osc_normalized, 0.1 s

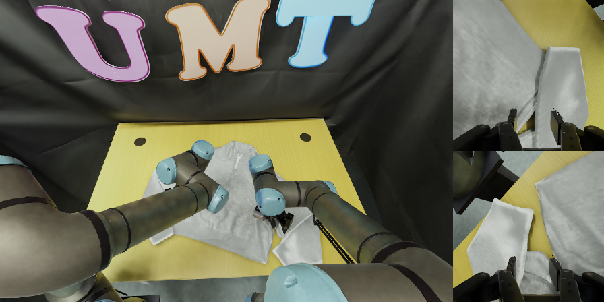R 280 -241 66, -37 -30 -88, 54 70 -47, 44. L 393 166 68, -20 43 -88, -37 80 47, 44. Camera 15 -21 901, 61 -3 -79, -4 -100 1

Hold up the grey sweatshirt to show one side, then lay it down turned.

[0.016, -0.004, 0.004, 0.006, -0.007, 0.021, 0.01, 0.018, -0.005, 0.002, -0.004, -0.004, 0.018, 0.00]
